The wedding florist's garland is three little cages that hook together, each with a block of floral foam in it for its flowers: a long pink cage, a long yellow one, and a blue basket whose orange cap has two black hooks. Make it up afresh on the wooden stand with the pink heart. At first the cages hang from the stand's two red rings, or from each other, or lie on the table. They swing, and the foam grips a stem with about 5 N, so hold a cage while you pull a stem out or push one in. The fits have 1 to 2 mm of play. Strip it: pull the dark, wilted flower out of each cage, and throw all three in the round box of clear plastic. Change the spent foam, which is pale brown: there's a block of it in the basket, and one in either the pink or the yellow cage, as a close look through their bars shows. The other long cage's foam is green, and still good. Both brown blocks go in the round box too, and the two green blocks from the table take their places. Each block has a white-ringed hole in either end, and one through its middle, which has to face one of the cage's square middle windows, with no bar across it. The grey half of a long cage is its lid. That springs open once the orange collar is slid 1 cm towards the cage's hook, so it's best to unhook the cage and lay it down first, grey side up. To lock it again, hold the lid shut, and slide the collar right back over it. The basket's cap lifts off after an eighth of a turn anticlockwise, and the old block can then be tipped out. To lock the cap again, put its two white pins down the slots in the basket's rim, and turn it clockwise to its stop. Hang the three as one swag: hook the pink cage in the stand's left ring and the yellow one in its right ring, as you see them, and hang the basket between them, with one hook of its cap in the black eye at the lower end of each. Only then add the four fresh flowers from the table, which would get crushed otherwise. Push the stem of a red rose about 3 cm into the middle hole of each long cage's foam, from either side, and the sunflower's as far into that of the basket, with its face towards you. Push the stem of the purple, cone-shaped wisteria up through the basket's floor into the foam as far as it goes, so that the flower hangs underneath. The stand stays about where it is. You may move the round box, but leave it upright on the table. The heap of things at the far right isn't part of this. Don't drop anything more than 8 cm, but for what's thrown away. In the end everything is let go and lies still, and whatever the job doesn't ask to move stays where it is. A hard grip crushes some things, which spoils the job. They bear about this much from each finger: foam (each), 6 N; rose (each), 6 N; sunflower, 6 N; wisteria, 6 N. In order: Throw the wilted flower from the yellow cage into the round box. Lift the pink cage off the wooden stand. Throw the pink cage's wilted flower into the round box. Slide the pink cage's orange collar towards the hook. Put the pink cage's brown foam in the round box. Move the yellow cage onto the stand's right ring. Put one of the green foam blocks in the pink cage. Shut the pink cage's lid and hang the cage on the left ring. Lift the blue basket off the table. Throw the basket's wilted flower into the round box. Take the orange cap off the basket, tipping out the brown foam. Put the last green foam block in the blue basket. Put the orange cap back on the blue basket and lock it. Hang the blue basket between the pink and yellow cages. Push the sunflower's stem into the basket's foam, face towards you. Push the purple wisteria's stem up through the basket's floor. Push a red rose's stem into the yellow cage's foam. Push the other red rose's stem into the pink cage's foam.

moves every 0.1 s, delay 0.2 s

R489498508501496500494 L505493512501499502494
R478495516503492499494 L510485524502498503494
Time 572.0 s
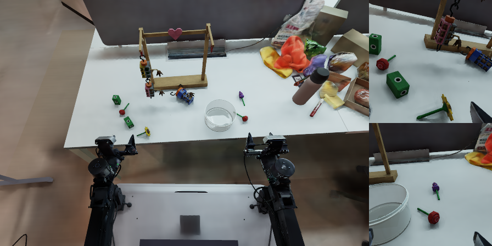C561 R580685337492512599599512506088 L436689337514517598595471492088

R472489521506490499500 L511472531507496504500
R481485515508493500500 L506469524510496503500
R481484515508493500494 L506472524509496503493
R476486518507491499495 L509474528506496504493
R471485521507489499500 L512471532507496504500
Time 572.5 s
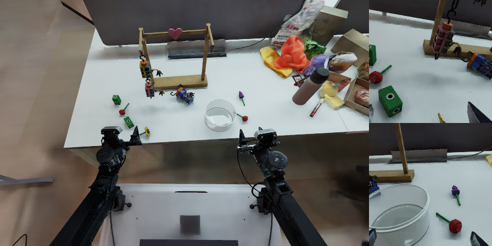C561 R571685343480512597598511518082 L441686346511518598597475494083

R479481515509492500500 L508476522506497503500
R478482514508492501494 L507479521505497503493
R474485517507490500494 L510478526505497504493
R470485520507488500500 L513475530505496505500
R479486513507492500500 L508480520505497503500
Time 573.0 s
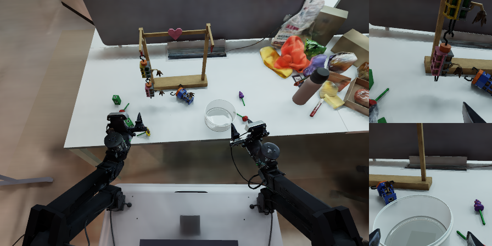C561 R559683352467508594594509532074 L445677359505514599598482498072

R478486513507492500494 L507481520505497503493
R474488517506490499494 L510480526504497505493
R470487519506488499500 L513474530505497505500
R479489512505492500500 L508481520504498503500
R478490512505492500495 L508483520503498504494
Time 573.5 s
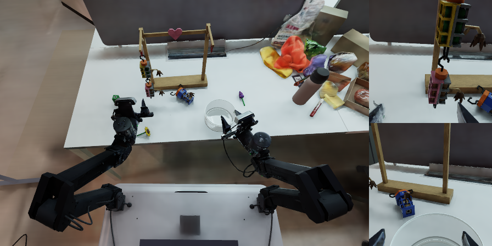C561 R547680360453503588588506547067 L450669372499510600599489502064

R474490516506490499495 L511480525504497505494
R470488518506488499500 L513476529504497505500
R479490511505491500500 L508483519503498503500
R479491511504491500494 L508483519503497504500
R474491515505490499494 L511482525503497505500
